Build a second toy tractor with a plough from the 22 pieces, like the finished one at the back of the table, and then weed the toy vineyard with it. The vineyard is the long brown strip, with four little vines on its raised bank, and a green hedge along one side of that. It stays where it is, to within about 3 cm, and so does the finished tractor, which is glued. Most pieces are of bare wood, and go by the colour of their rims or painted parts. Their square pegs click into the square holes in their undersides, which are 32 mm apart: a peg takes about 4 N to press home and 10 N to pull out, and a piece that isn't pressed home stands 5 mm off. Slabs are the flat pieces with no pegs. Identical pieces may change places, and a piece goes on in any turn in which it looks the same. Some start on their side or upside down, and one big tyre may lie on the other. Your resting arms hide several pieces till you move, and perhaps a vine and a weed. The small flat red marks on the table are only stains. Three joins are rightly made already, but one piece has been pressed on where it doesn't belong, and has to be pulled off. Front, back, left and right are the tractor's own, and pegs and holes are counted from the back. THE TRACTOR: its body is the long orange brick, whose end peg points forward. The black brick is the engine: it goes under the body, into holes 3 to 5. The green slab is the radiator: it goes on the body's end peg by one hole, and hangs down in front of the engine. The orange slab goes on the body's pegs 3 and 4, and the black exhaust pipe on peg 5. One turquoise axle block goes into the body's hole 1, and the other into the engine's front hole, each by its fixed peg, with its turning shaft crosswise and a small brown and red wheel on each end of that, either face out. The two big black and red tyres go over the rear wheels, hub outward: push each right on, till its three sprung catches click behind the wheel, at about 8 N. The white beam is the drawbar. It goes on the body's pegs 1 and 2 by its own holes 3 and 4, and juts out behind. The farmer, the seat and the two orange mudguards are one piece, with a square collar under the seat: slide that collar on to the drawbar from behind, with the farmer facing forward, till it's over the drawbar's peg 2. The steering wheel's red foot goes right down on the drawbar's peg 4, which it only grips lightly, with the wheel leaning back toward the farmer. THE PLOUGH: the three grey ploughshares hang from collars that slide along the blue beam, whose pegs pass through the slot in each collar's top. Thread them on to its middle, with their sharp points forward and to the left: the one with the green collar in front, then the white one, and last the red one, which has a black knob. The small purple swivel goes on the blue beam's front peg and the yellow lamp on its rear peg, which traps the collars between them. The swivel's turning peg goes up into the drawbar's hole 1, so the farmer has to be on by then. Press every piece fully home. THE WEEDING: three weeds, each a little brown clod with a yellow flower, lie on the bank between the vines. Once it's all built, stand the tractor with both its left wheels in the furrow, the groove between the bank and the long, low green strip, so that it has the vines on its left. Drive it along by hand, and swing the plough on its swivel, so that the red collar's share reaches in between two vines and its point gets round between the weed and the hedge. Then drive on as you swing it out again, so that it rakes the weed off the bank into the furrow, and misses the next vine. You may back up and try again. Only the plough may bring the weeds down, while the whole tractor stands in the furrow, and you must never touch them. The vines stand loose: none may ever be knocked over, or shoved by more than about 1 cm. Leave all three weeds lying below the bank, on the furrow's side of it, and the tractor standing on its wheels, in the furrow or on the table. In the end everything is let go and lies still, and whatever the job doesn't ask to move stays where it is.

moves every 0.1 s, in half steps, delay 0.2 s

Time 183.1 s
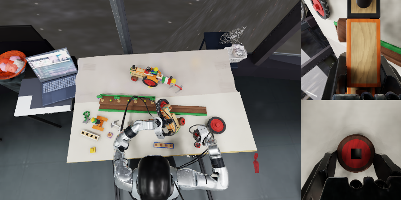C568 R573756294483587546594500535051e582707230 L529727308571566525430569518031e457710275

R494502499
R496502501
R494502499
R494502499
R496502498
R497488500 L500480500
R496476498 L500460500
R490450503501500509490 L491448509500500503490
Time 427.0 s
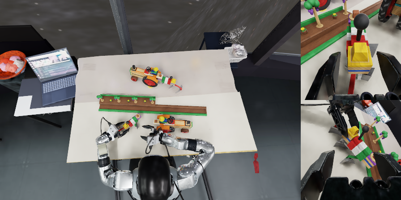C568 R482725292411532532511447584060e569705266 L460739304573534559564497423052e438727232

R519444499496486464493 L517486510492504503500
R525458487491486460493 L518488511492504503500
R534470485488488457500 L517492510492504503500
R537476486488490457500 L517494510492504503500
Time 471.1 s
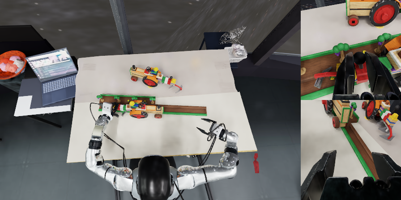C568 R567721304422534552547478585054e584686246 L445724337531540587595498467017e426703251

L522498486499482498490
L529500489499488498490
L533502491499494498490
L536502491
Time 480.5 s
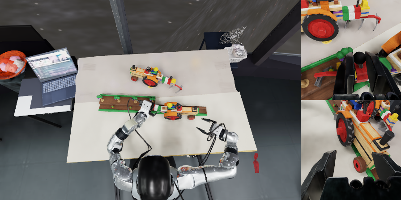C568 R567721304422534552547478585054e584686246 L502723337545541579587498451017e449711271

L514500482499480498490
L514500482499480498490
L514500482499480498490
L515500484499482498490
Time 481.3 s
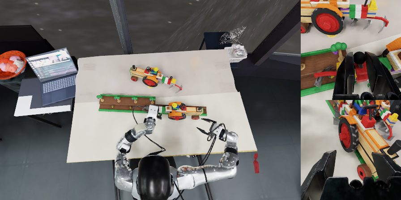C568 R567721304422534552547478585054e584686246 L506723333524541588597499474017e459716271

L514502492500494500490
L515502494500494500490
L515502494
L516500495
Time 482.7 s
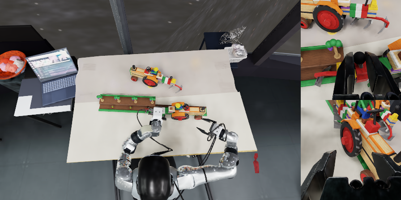C568 R567721304422534552547478585054e584686246 L511723331516541590598499483017e466718271

hold
hold
L500500500500500500517
L499500498500500500517
L499500498500500500513
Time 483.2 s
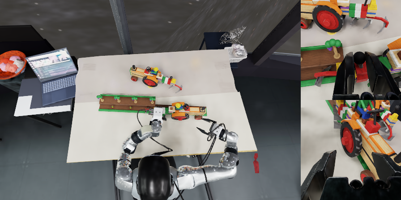C568 R567721304422534552547478585054e584686246 L511723330517541590598499482018e466718271

hold
L495498486
L493492473
L491482457497502500500
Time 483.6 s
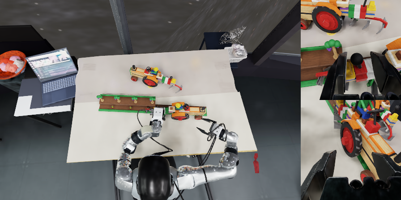C568 R567721304422534552547478585054e584686246 L511722330517541590598499482033e466718271

L489478454497504500500
L492482461
L496478471496516501500
L496474478496528501500
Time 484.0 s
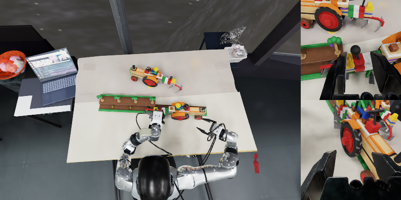C568 R567721304422534552547478585054e584686246 L510719324518541589598499481033e465719270

L500464480498538501500
L503460480502540499500
L505474486500526497500
L504488492500512497500
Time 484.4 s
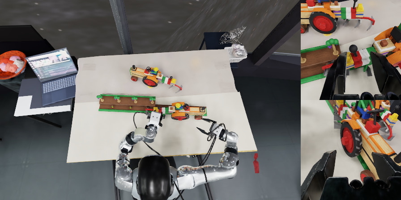C568 R567721304422534552547478585054e584686246 L510714320532542585594500465033e461716272

L503498498
hold
hold
hold
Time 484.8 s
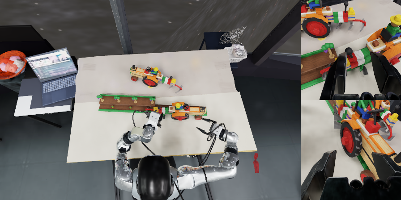C568 R567721304422534552547478585054e584686246 L510711319539541583591499458033e459715272

hold
hold
hold
hold
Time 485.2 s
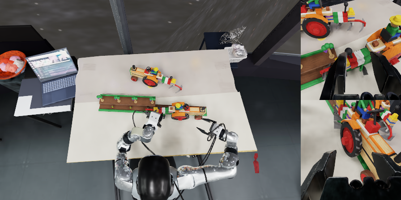C568 R567721304422534552547478585054e584686246 L510711319539540583591499457033e459715272

hold
hold
hold
hold
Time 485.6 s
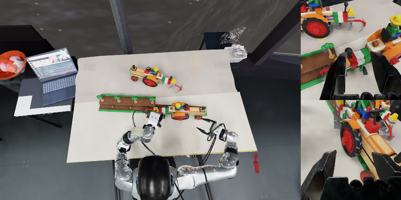C568 R567721304422534552547478585054e584686246 L510711319539540583591499458033e459715272

hold
hold
hold
hold
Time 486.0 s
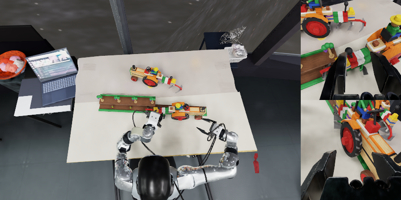C568 R567721304422534552547478585054e584686246 L510711319539541583591499458033e459715272

done
